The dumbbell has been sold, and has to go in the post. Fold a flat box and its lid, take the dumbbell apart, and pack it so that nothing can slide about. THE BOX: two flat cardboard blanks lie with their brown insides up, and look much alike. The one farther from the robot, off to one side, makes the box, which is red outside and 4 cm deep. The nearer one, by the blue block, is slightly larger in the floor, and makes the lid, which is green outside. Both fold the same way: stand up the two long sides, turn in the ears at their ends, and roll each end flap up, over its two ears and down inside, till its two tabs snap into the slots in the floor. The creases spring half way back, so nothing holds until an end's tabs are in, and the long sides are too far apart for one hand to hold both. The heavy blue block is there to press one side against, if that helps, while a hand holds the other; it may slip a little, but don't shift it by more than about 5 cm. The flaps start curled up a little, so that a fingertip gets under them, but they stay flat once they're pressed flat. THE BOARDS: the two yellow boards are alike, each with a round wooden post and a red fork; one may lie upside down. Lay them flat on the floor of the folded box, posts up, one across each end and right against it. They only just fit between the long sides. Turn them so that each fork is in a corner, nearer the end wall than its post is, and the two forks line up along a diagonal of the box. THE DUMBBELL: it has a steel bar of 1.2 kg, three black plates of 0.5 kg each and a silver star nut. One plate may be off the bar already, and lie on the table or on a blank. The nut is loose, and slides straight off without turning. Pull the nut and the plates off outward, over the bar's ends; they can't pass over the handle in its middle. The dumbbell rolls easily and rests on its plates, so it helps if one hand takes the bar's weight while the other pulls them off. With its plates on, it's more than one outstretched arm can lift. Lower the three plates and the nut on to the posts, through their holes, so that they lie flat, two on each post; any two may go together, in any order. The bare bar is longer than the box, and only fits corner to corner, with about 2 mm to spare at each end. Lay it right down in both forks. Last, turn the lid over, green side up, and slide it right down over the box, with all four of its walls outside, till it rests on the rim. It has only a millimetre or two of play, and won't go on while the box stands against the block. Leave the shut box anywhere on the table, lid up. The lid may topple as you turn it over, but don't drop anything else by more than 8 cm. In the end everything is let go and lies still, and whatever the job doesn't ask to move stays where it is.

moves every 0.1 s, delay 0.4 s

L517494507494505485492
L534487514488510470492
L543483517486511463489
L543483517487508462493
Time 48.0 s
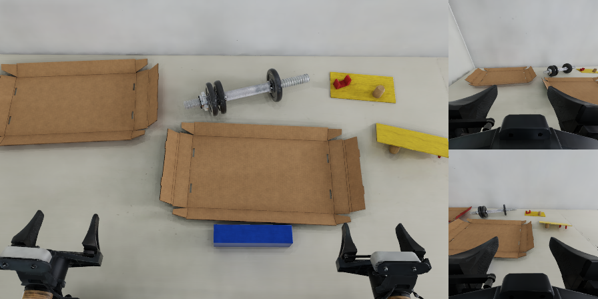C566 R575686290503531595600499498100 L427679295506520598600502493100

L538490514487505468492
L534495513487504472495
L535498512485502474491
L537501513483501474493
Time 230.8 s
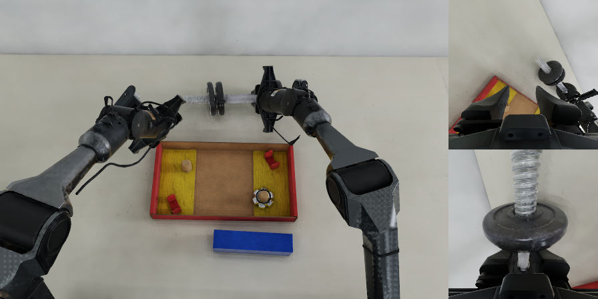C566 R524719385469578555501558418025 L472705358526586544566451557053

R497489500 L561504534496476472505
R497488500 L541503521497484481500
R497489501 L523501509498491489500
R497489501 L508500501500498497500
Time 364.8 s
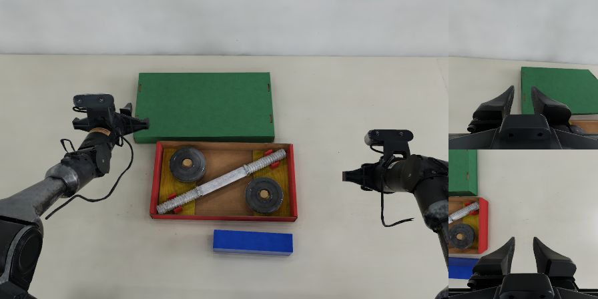C566 R582696320500594533600500498036 L440696365507555583600493496035

L487506498490498505500
L494508498494498502500
L497506499497499500500
L497504500
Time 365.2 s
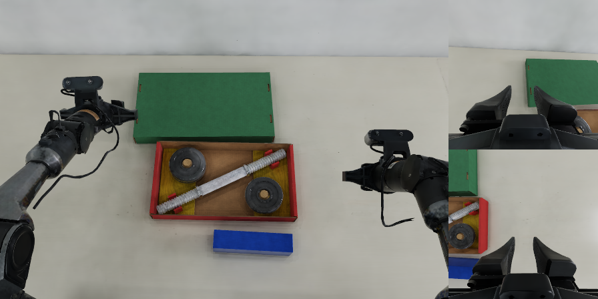C566 R582696320500594533600500498036 L435694366506572570600496496045

L498503500
L498502500
L499502500
hold
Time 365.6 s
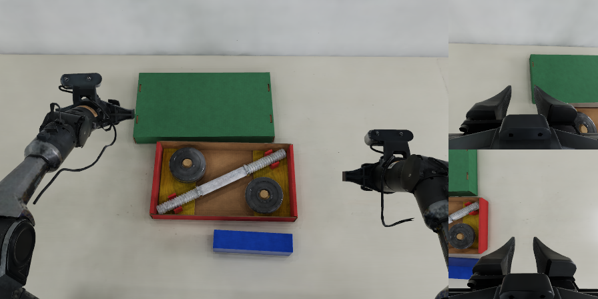C566 R582696320500594533600500498036 L433695365503575566600499497045

hold
hold
hold
hold
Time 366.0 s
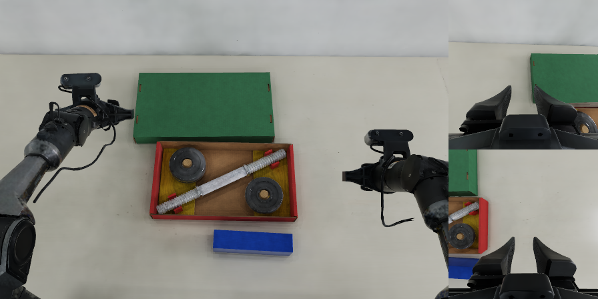C566 R582696320500594533600500498036 L432696365503576565600499497045

R488506518497510506505 L501508508495485489500
R476511536494520512505 L502516515491470478500
R467515550493529516500 L503522520487459469500
R464517553493533517500 L503525519485456466500
R464517553493535517500 L504525519485455465500
